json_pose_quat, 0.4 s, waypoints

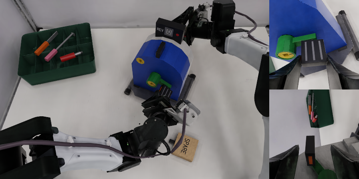R 537 -58 172, 42 87 -26, -12 -23 -97, 59. L 292 -42 140, 91 -40 -14, -40 -70 -59, 41. Camera -3 6 703, 50 7 -86, 4 -100 -5
{"right": {"position": [0.537, -0.058, 0.172], "rotation": [0.593, -0.773, 0.180, -0.132], "gripper": 0.059}, "left": {"position": [0.292, -0.042, 0.140], "rotation": [0.074, -0.652, 0.382, -0.651], "gripper": 0.041}}

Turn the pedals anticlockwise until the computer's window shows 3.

{"right": {"position": [0.564, -0.122, 0.183], "rotation": [0.586, -0.760, 0.215, -0.182], "gripper": 0.060}, "left": {"rotation": [0.074, -0.652, 0.382, -0.650], "gripper": 0.000}}
